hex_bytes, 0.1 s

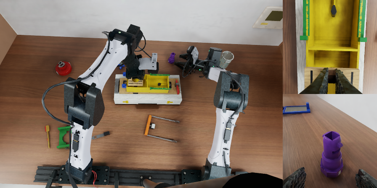R 225 795 611, -84 25 47, 49 0 87, 56. L 16 680 428, 35 93 -2, -2 -1 -100, 7. Camera 836, 2 89 45, 100 -2 0

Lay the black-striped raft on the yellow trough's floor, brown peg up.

8008008008008008005F87FD7FA80B800800800FFF
